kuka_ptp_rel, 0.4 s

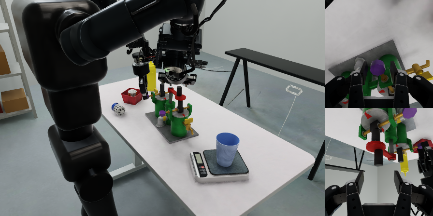R joints 112 -36 -50 114 -69 -17 -10, 390 -100 265, 53 58 -62, -74 68 0, 59. L joints -96 7 34 -80 34 -32 24, 353 111 138, 9 -6 -99, 56 83 0, 45. Camera -171 -833 652, 48 73 -48, 84 -55 0

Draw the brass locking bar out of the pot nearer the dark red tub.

R: GRIP(60.1)
L: PTP_REL {A1 -0.06, A2 -0.28, A3 0.01, A4 0.23, A5 -0.41, A6 0.00, A7 0.23}
L: GRIP(0.0)
